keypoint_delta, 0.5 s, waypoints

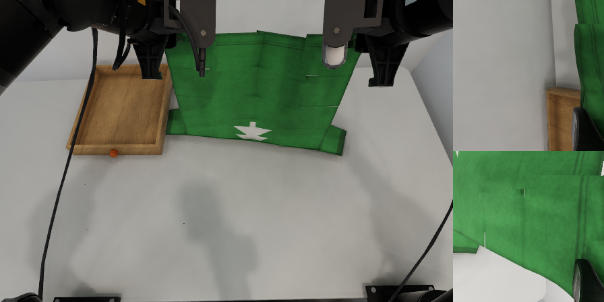R 168 275 335, -11 77 62, 4 -62 78, 12. L -91 278 363, 18 75 64, -5 65 -75, 12. Camera 621, -3 87 49, 100 4 0

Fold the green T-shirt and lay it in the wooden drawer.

R496533448501500498501516481 L498529442500506488499524473
